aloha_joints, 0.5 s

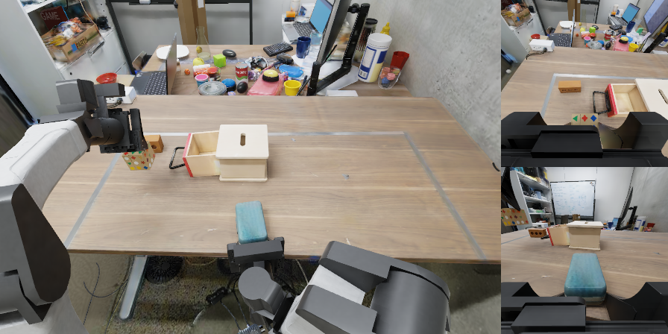R joints 58 120 34 72 49 9, 320 29 10, 98 14 -15, 15 -99 2, 70. L joints 14 110 95 -25 13 5, 512 344 164, 78 -4 -62, 1 -100 7, 53. Camera 13 24 621, 69 2 -73, 2 -100 -1
[0.247, 1.914, 1.662, -0.438, 0.234, 0.095, 0.72, 1.011, 2.093, 0.601, 1.258, 0.855, 0.162, 0.95]

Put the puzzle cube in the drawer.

[-0.008, 2.186, 2.151, -0.628, 0.043, -0.115, 0.16, 1.011, 2.093, 0.601, 1.258, 0.855, 0.162, 0.40]
